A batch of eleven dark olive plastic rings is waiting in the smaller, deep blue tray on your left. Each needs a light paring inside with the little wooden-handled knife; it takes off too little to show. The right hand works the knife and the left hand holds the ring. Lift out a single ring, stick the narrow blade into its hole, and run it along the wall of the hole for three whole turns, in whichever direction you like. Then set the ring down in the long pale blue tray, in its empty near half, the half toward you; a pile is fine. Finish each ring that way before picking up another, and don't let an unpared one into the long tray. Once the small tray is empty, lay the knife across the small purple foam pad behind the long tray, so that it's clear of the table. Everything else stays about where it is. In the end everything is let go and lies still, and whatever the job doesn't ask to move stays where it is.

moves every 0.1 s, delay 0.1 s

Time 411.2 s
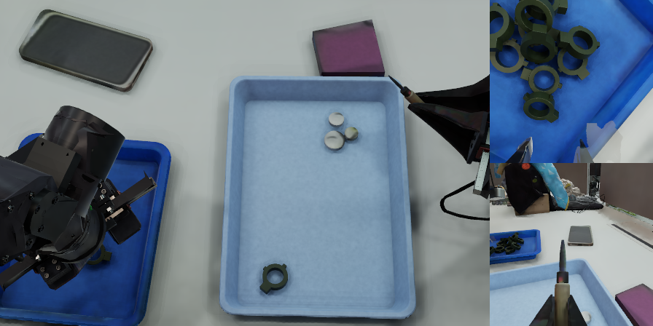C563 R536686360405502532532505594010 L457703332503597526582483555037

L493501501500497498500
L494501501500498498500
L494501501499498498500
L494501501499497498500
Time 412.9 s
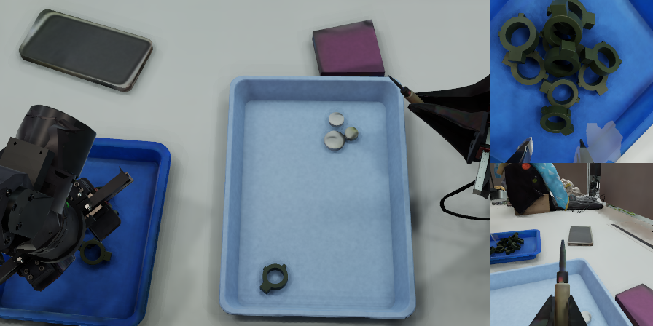C563 R536686360405502532532505594010 L452705332504597524577481561037

L500507501
L500507501
L500508501498499500500
L500508501
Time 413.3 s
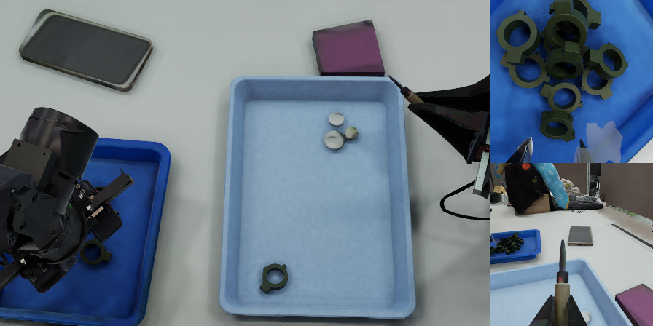C563 R536686360405502532532505594010 L452707333504597523576482562037

L500507501
L500506502500499500500
L500506502
L500508501
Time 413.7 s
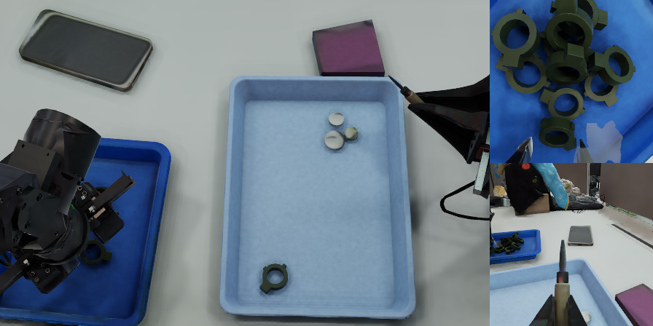C563 R536686360405502532532505594010 L452710333504597522575482563037

L500508501
L500507501
L500507501
L500508502
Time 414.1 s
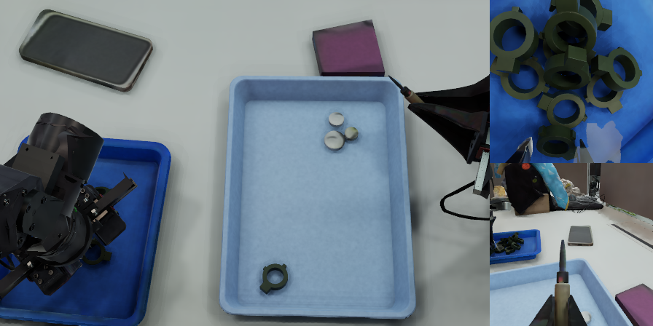C563 R536686360405502532532505595010 L452712333504597522575482564037

L499508501
L499505501
L500502500
hold
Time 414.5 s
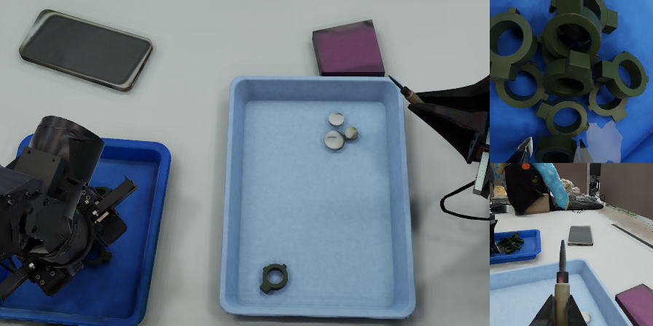C563 R536686360405502532532505595010 L452714334504597522575483564037

hold
L500501500499500500464
L500501500499500500464
L500500500500500500476
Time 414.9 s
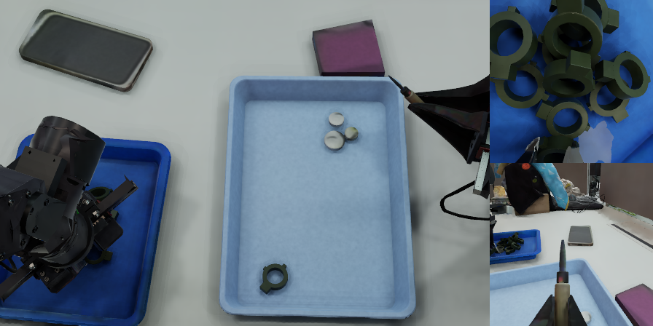C563 R536686360405502532532505595010 L452714334504598522575483564026

L500500500500500500476
L500500500500500500476
L500488499
L500476498500501499490
R487501497500498500491 L502469499498503492490
R475502494500495500491 L503469501496506485490
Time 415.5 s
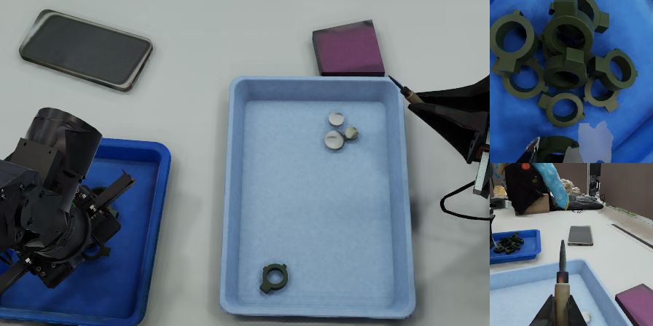C563 R536686360405502532532505595010 L452709334506598521575481564026

R465503492500494500491 L503475501495507484490
R464504493500494500491 L505478501495507486490
R465505494500495500491 L506480501496506487490
R465506494499495500491 L507482502496506487490
